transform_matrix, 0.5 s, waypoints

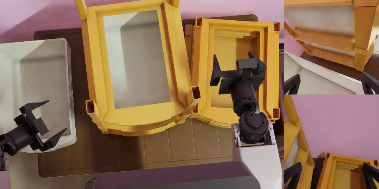R 455 -233 392, 94 2 -35, 2 -100 -2, 89. L 357 261 289, 49 -71 -50, -87 -42 -25, 89. Camera 163 32 1482, 19 -2 -98, -9 -100 0
right matrix: 0.352 0.017 0.936 0.455 -0.010 -1.000 0.021 -0.233 0.936 -0.017 -0.352 0.392; gripper: 0.089
left matrix: 0.033 -0.870 0.493 0.357 -0.562 -0.424 -0.710 0.261 0.826 -0.253 -0.503 0.289; gripper: 0.089

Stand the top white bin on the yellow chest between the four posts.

right matrix: 0.351 0.017 0.936 0.455 -0.010 -1.000 0.022 -0.233 0.936 -0.017 -0.351 0.392
left matrix: -0.124 -0.984 0.131 0.286 -0.708 -0.005 -0.706 0.337 0.695 -0.180 -0.696 0.248
